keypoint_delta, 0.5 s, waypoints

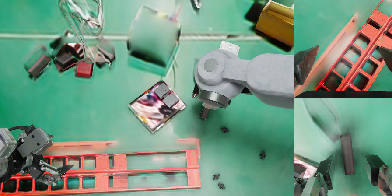R 165 944 367, 8 98 20, 94 -1 -33, 43. L -200 875 214, 45 82 34, 62 -1 -79, 88. Camera 991, 0 93 37, 100 0 0

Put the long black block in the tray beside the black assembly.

R500526498501500498493501501 L500500500503500497497500504
